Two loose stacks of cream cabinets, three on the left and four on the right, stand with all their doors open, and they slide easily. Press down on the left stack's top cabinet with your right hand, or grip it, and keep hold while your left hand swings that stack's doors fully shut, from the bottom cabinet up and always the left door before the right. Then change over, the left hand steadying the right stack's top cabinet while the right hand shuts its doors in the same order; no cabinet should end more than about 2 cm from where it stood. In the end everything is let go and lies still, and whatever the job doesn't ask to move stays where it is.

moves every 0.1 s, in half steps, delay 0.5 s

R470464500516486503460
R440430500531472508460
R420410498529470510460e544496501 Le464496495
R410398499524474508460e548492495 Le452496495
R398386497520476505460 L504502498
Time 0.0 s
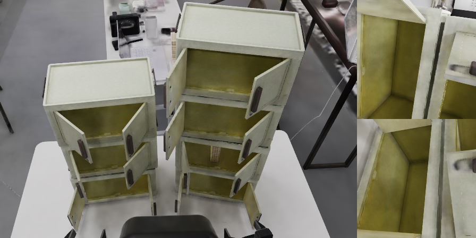C546 R555769383469525592595505530107e558724254 L430770377511516598598480492107e440724249

R398386497516480507460 L504504498
R400386497514480507461e534496506 Le462494499
R402386497514482507474e547498517 Le450494500
R398386495514480505491 L506502498
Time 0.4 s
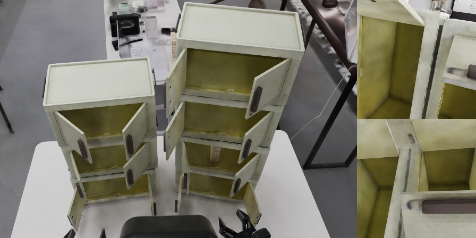C546 R540751383451504587587503549055e562723255 L429769377511515598598480492107e437724249

R396382496512482507500 L506502498
R400380499512486505500e520510550 Le464494503
R402376499510486507500e523512564 Le456492505
R398380497508486503500 L504502498
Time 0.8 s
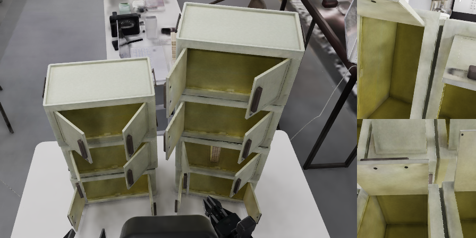C546 R523731383442494581581502558005e566723255 L429769377510515598598480493107e431723249

R400376499508490503500 L504502498
R402372499508494505500e473518596
R404372501506496504500e468512614 Le471494506
R402378501500496504500 Le467494508
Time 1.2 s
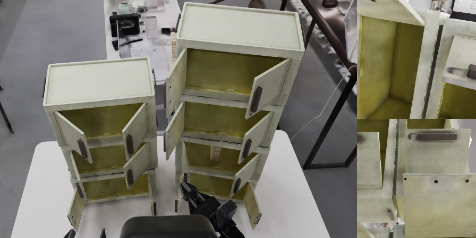C546 R500706382433487573573501568000e569725264 L429769377511515598598480492107e425723249

R408376503493498508500
R419386506487500511500e407482618
R431396511485502513500e456460643
R440410522485502511500
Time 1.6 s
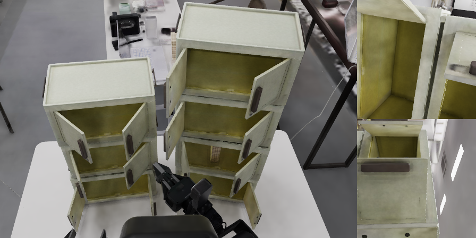C546 R483686383431485571571501570000e564727279 L430770377511515598598480492107e422722250

R444418530483502509500 Le482496505
R447422538475504512500e497406646 Le481496507
R449420544471508514500e498390636
R454430555457512517500
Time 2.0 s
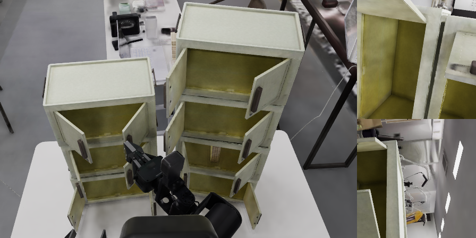C546 R464663385432488573571515569000e549724305 L430770377512516598598480492107e418721250

R452432557444512524500
R463448564438518526500e491352592
R473466566438524524500e495346574
R484482579439532516500 L492496499506496504460
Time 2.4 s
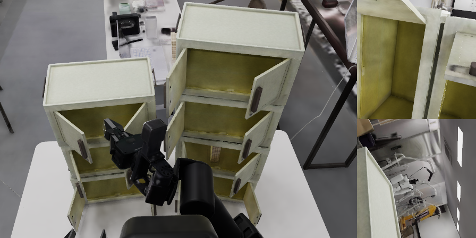C546 R455651391435496576571533563000e547710330 L430770377511516598598480492107e417721251

R492488588439536512500 L484494497513494509460
R498492584462530503500 L470490494523488518460
R506498581482526493500 L456486495528482524460e518516529
R511526571491522491500e493384491 L442486494521484518460e496508526
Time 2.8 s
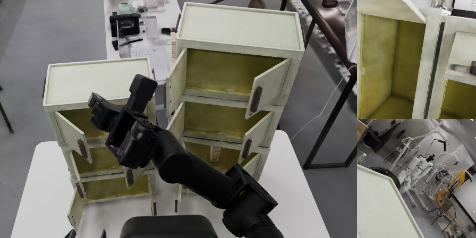C546 R446641404443523579565572526000e544680351 L430770377511516598598480492107e417721251

R517534567499520492500 L440482496513492513460
R515550543500512494500 L432478495509494509462
R516544525505508492500 L430478497506496506476
R502546506 L440480498502498504492
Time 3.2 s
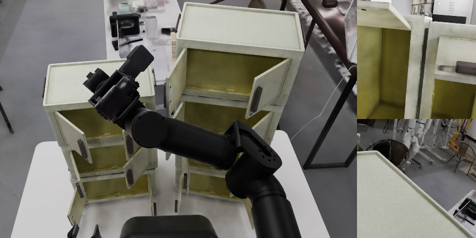C546 R444643421457549576562577485000e542651356 L424767376501500600600493499054e419723253

R500538500 L448482498
R500528500 L466488500
R500528500 L476492500
R500520498e504520504 L490496499
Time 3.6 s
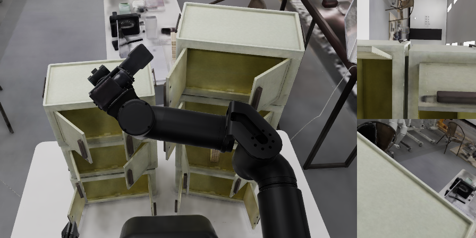C546 R446652430466551579563575479000e541637354 L411763375497493600600499503000e416723256

R500518498e502516504
R500518498
R500518498
R500518498
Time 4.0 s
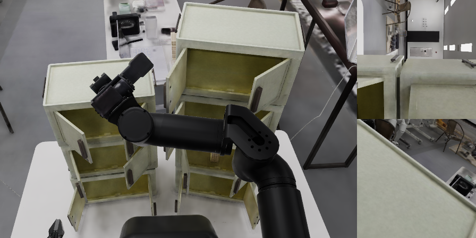C546 R446656430466550579563575480000e541639355 L403760375497493600600500503000e412721256

R500518498
R500518498
R500518498
R500518498
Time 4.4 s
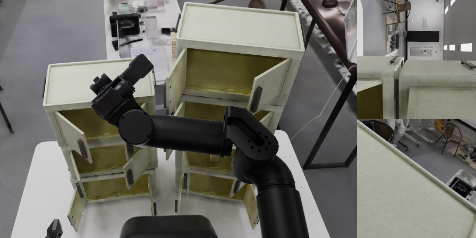C546 R446656430466550580563575480000e541641355 L403760375497493600600500503000e412721256

R500518498
R500518498
R500518498
R500518496
R500518496 L496500522
R502518498 L491500541
R502518498 L500498552
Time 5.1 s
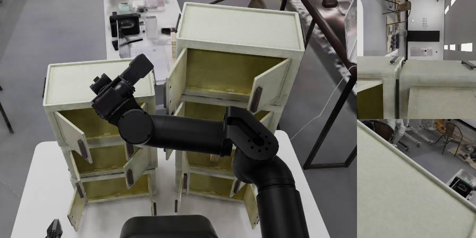C546 R446656430466550580563575480000e541641355 L403760375497493600600500503000e412721257

R502518498 L512498553
R500518498 L546498533
R500518498 L573498515
R502518498 L599502521
R502518498 L608502536
R502518498 L602496566
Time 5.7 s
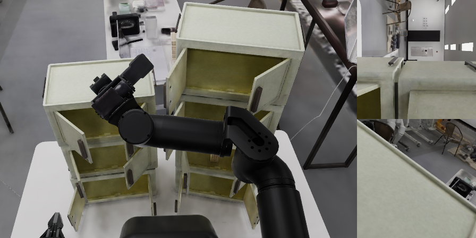C546 R446656430466550580563575480000e541641355 L403760383497493600600500503000e413723261

R502518498 L590494585
R502518498 L561498597
R500518498 L543504601e516508605
R500518498 L520504588e503498596
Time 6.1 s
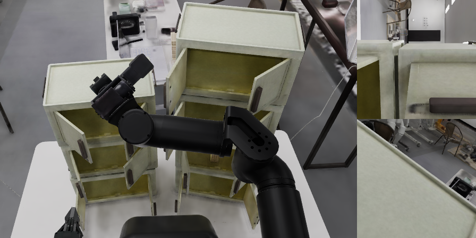C546 R446656430466550580563575480000e541640355 L420761388497494600600501503000e419726266

R502518498 L511500571
R502518498 L501500542
R502518498 L503498520
R502518498 L512496475e477498480
